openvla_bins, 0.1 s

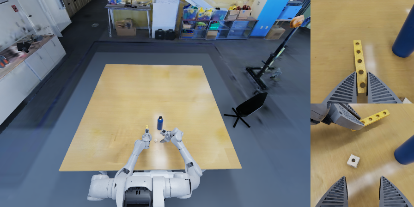R 74 392 1412, -37 40 84, 41 -74 53, 76. L -90 350 1454, -2 1 100, 100 5 2, 22. Camera 1401, 2 -64 -77

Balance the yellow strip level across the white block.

149 125 125 124 124 104 173 141 139 117 127 139 137 19
